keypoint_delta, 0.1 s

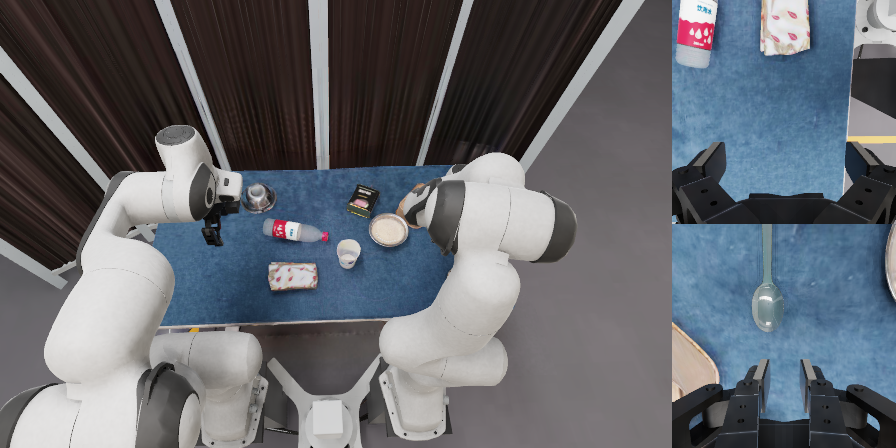R 336 1063 615, -1 100 1, 7 1 -100, 23. L -290 821 493, 0 100 -1, 4 -1 -100, 85. Camera 1139, 1 85 52, 100 -1 0

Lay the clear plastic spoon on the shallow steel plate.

R541505512500500503500500494 L500500500
